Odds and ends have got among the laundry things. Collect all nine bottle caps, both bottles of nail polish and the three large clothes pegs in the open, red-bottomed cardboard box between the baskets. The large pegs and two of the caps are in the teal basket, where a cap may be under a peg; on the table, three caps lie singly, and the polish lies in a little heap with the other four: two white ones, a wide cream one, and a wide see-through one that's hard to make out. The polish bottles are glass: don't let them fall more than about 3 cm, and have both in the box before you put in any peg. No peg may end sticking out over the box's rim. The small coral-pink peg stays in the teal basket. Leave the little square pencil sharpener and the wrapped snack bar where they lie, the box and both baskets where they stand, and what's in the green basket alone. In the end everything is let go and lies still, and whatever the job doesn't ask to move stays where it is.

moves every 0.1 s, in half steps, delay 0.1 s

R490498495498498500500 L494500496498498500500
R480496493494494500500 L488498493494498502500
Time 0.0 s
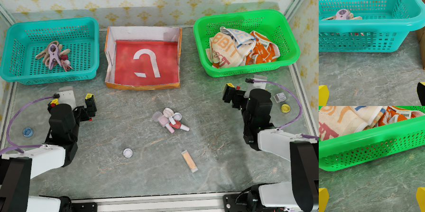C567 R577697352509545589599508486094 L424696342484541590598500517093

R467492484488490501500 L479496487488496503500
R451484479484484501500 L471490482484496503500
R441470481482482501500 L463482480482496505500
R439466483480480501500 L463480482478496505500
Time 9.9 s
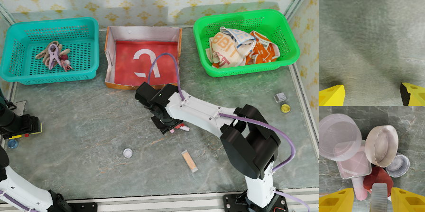C567 R512709321514598513583481553039 L380716314501600497597499524059

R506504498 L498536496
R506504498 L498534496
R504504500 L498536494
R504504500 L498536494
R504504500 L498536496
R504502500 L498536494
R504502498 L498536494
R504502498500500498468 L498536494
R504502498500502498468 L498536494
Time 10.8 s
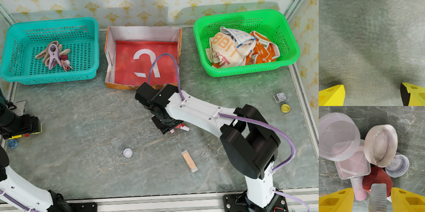C567 R512709321514598513583481553031 L380716314501600497597499524059

R502502500500500498484 L498536496
L498534496
L498536494
L498534496
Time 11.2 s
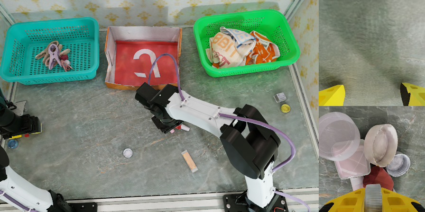C567 R512709321515598513583480553012 L380716314501600497597499524059

R502502500500500498504 L498534496
L498536494
L498536494
L498534496
L498536494
L498536494
R500480498 L498516496
R500462498 L498498494
R497426512504496502500 L498478496502516504500
R492396528506492506500 L496458498502528506500
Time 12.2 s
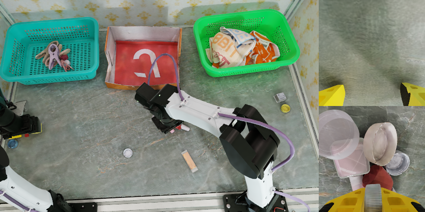C567 R512708321516598513582480553012 L380716314501600497597499524059

R489396551509488511500 L496450498502536508500
R490410566509486511500 L494440500503540512500
R496426576510484509500 L494438498503540514500
R505452556506488504500 L492450496501532512500
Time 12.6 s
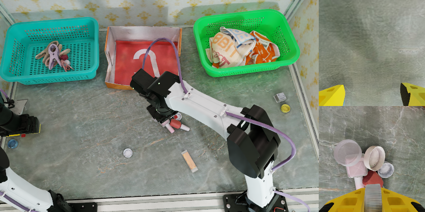C567 R507695329509598519581482555012 L380712314501600497599499511059

R501474558506484502500 L494454496499532514500
R498486564506480502500 L494456496499534514500
R487480585512478505500 L494452496499538516500
R492478572510482507500 L492454498501532516500
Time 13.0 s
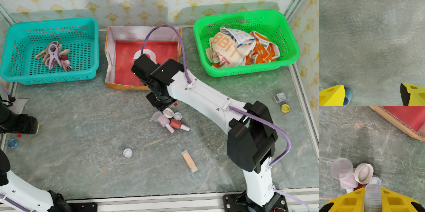C567 R506692336506597523579481558012 L380709314500600497600500499059

R486476575514480509500 L492454500501532516500
R481478583518476509500 L492454498499534516500
R474478601521474511500 L492450498499538516500
R479482583517480511500 L492456498499532516500
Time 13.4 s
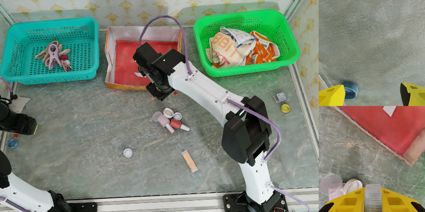C567 R505691347502596528574480564012 L380705314497600497599503484059

R477482585521478511500 L492454496499532516500
R473482591523476511500 L492454496499534516500
R466480608529472514500 L492450496499538516500
R473480589523478511500 L492456498499530516500
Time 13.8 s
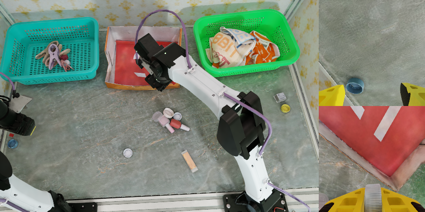C567 R502691358498594535568476569012 L379702314494600497595505471059

R475482589525476511500 L492456496499532516500
R471480595527474512500 L494456496497534516500
R466482608533472512500 L494452496497538518500
R465486618535472512500 L492446496497540518500
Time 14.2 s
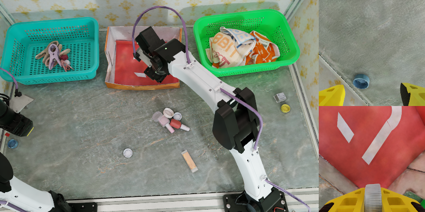C567 R500692369493590542561471573011 L379699314491600497591506458059

R465490618536472510500 L490446493497542518500
R461488620536470510500 L490446491495542518500
R461492618536472510500 L489446487493544520500
R466496614536472508500 L487444483493548520500
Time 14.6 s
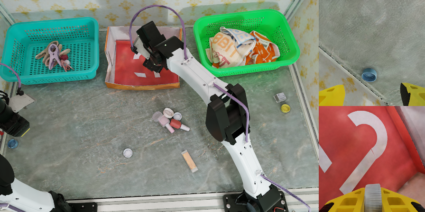C567 R496696383488585552554462575011 L379694314487599497582509443059

R473494595530476508500 L487448481493542518500
R478506577528478508500 L480454469491544520500
R478516565528478508500 L470462458487548521500
R481530549524478507500 L463484446483552521500
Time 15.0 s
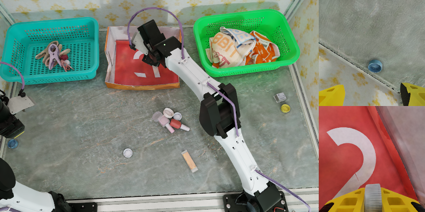C567 R494701393485580558547454575011 L378691313484599497570509430059

R486548539520480505500 L461506436479552521500
R490546532512484505500 L467540444479546519500
R492534530510488507500 L470560468487540519500
R492510530510490509500 L472540490497528520500
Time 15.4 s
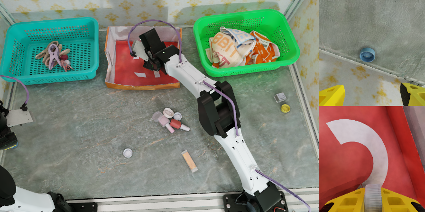C567 R493712395483578560540450577011 L376694304479597491550503414059

R494500528508492508500 L472514502503518518500
R497500524506494508514 L469492508505510518500
R497498522506494508513 L474490505505506516500
R497500520506494508509 L478490501503504514500
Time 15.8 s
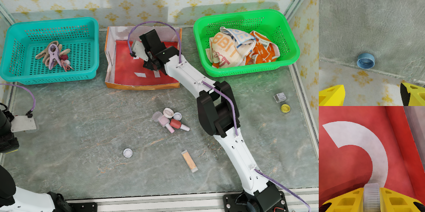C567 R492712397482577561540449576019 L375698304477597491543502410058

R493506514504492506500 L480492499503502514500
R493506514504492506500 L482492497503502514500
R493506514504492506500 L482492497501502514500
R491486516506492508500 L482492495501502512500
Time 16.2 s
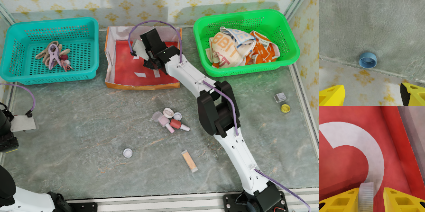C567 R493712397482577562540448576024 L374698304476597492542503409058

R491466518509492511500 L484492495501502512500
R495438510507494510500 L484492495501502512500
R500410506507496510500 L484492495501502512500
R500396502507496510500 L484492495501502512500
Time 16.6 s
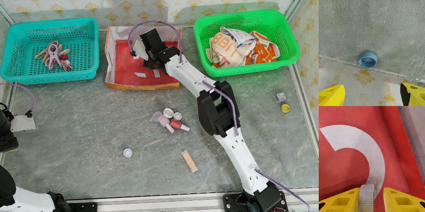C567 R492712397481576562540449576024 L374698304476597492542503409058

R502372494503496510500 L484492495501502512500
R505348488499498510500 L486492495501502510500
R502350496503498512500 L490492497502502508500
R511356477501498510500 L492492500502500506500
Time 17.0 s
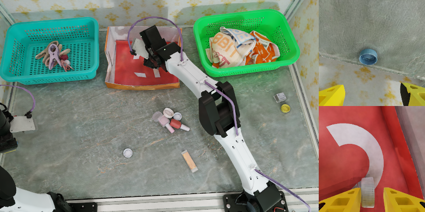C567 R492706396481578559539450578024 L373698304473596492541504409058

R525386447492498506500 L496496500
R527396439488498505500 L498496500
R526392431490500507500
R526396425488500507500
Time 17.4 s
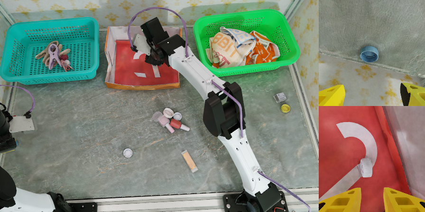C567 R495698391482581555537454580024 L372697304471595492541505409058

R531408414486500505500
R531414412484502505506
R529422405482502505506
R527426403480500505500
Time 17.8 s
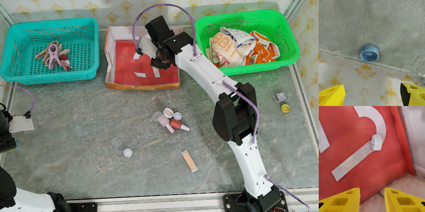C567 R502691379486587547537461584027 L372697304471595492541505409058

R516434423486500507500
R518440419486500505507
R521444413484500505507
R528444399480500503500
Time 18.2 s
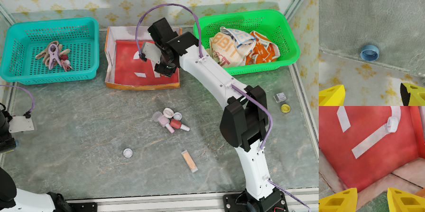C567 R506689369488592538536468588034 L372697304470595493541506409058

R518440421486500505500
R520442419486502505506
R523450411484502503506
R530456395480502501500
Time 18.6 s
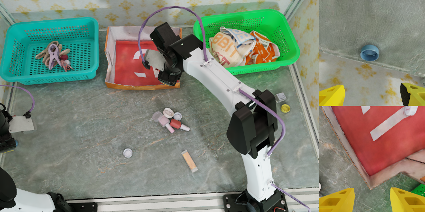C567 R509687358491595530536475590039 L372697304470595493541506409058

R521454415484500503500
R523456415486500505500
R527462411484500503500
R534468396480502501500
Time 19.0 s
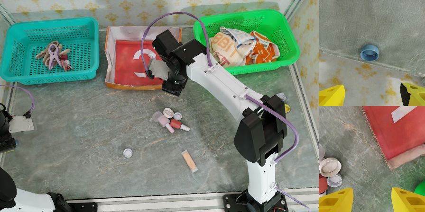C567 R513686347494598521535482592041 L372697304470595493541506409058

R523462417486500503500
R523468417486500503500
R527476411486500503500
R534484398482500501500
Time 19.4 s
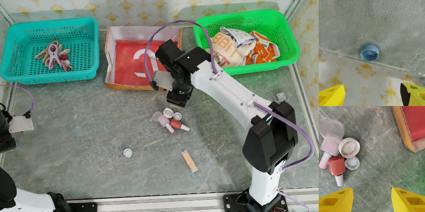C567 R518687336497599514534488593041 L372697304470595493541506409058

R525476417488500503500
R518492431488502503500
R515508439488502503500
R515522437488502501500
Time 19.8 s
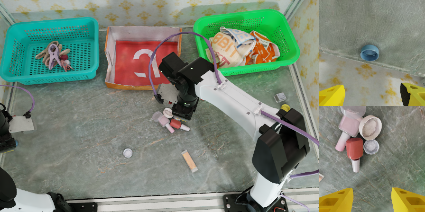C567 R522690326501600506533494594041 L372697304470595493541506409058

R507508454494502506500
R495500476499502510500
R488496491503504512500
R488500493503504512500
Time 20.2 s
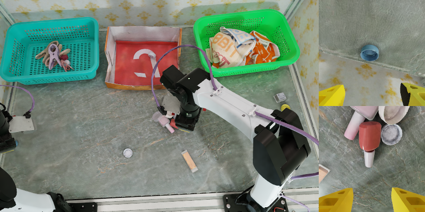C567 R525697319506600499532499595041 L372697304470595493541506409058

R490502493501504512500
R490500493501502510500
R490498493501502510500
R490500493499502510500
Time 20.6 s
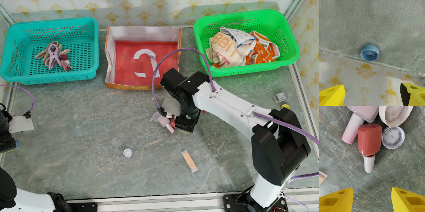C567 R525700319505600500533499594041 L372697304470595493541506409058

R492502492500502508500
R492504492498504508500
R492502492498504508500
R492498492498502506500
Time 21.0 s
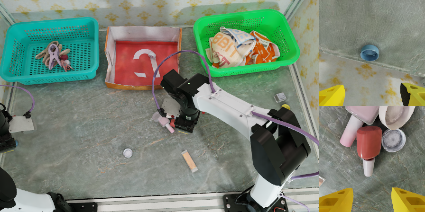C567 R524702320504600501533498594041 L372697304470595493541506409058

R494496492498502506500
R495494490496502506500
R495494490496502506500
R497494488496502506500
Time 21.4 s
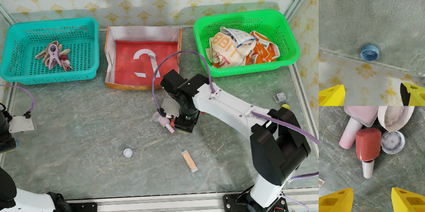C567 R524702320503600501533498594041 L372697304470595493541506409058

R497494488496502506500
R497494488496502506500
R497494490496502506500
R497494490496502506500
R496494492
R498494492
R498492492
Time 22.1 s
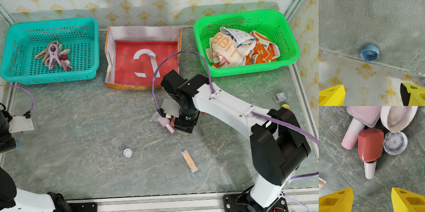C567 R524702319503600500533499594041 L372697304470595493541506409058

R498492494
R498492494
R498492494
R498492494
R498492494
R498492494
R498492494
R500492496
R500492496
R502492498
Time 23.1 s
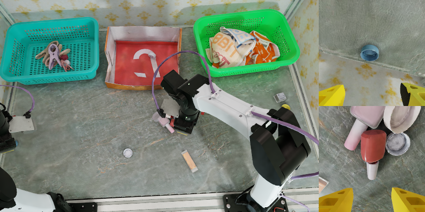C567 R523703319501600499534501594041 L372697304470595493541506409058

R502492498
R502492498
R502492498
R502510498 L488520499
R500528500 L476538501500496500500
R498538502 L470552500
R494540508 L468562502
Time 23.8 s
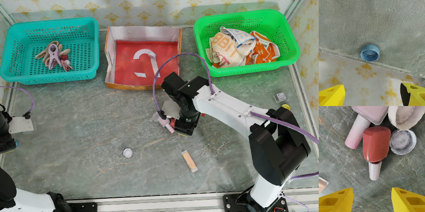C567 R524705318502600498534501594041 L371699303470595493543507410058

R491540510 L476564505
R491540510 L482558507
R494540508 L488548507
R496540506 L492544506
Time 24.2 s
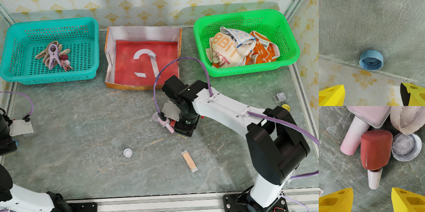C567 R524708318501600499534500594041 L368705303470595492545507411058

R496538504 L494540504
R496536504 L496540502
R496530506 L496532502498504496500
R498530504 L498534500496504496500
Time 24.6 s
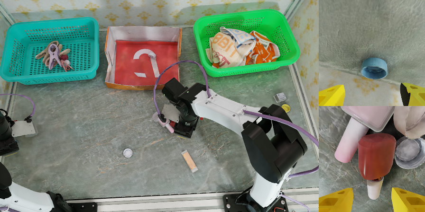C567 R524712318500600500534500594041 L367709304469595494544508411058

R498530504 L498534500496504496500
R498530502 L500534498496504496500
R498524502 L502536498496504496500
R498520502 L500536498496504496500
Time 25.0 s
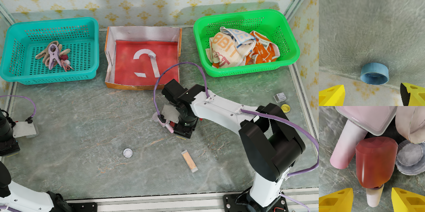C567 R524714318500600500534500594041 L367711304469595494544509411058

R500518502 L500532500496504496500
R500516500 L500528500494504494500
R500516500 L500524498494504494500
R500516498 L500522498494504496500
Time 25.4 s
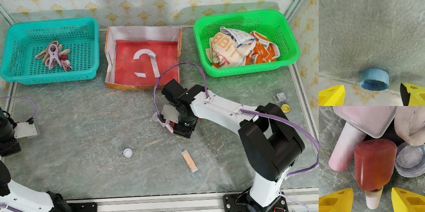C567 R523714319500600500534500594041 L367713304469595494544509411058

R500516500 L500518500496504496500
R500516500 L500518500496504496500
R500516500 L500518498496504496500
R500516500 L500518498496504496500
R500516500 L500518498496504496500
R500514500 L502518498496504496500
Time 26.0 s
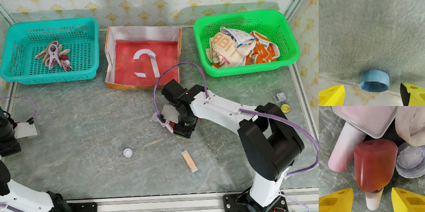C567 R523715319500600500534500594041 L367713304469595494544509411058

R500508500 L502518498496504496500
L502518498496504496500
L502516496496502496500
L502516496496502494500
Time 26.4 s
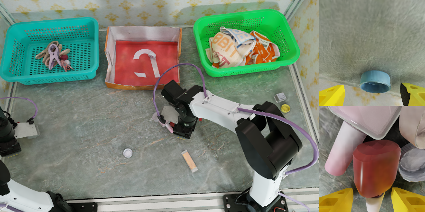C567 R523716318501600499534501594041 L366713304469595494544509411058

L502516496496502494500
L504516496496502494500
L504516498496504496500
L504514498496504496500
L504514498496504496500
L504514498496502496500
L504514498496502496500
L504514498496502496500
L504514498496502496500
L504514498496502496500
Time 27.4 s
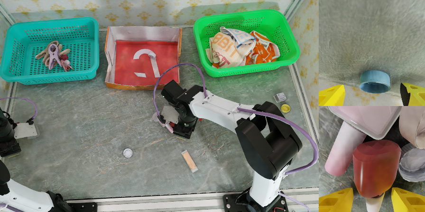C567 R523716318501600499534501594041 L366714304469595494544509410058

L504512500496502496500
L504506500
L502504502
L502504502
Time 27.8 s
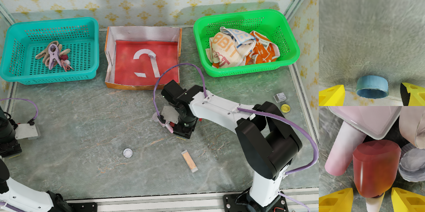C567 R523716318501600499534501594041 L367715303470595493544507410058

R500504502500500500469 L502504502500502498464
R500502502500500500469 L502502502500502498464
R500502500500500500483 L502502502500502498481
R500502498500500498493 L502500502500502498493
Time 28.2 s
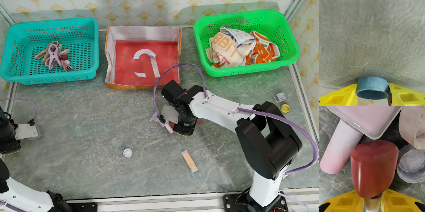C567 R523716319500600500534500594017 L367715303470595492543506410030

R500502498500500498493 L502500502500502498493
R502502498500500498493 L502500502500502498493
hold
hold
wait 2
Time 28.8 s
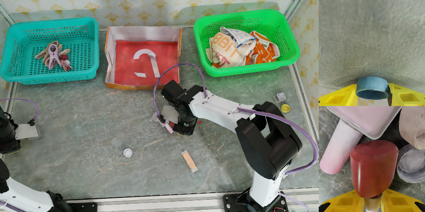C567 R523716319500600500534500594017 L367715303470595492543506410030

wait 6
R502484500500500498505 L500488502500500500505
R502464500 L500476502
R500434500502498500500 L500464502
R500406500506496500500 L502456498
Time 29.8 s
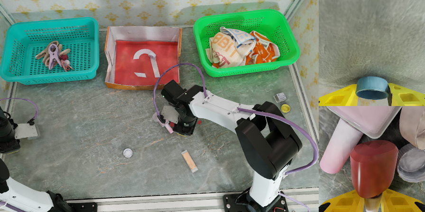C567 R523716319501600499534500594017 L366715303470595492543506410030

R494388506510494505500 L504454496
R491372516518492507500 L506448494502498500500
R491366524520490507500 L506440496
R495368526522488505500 L506434498506498504500
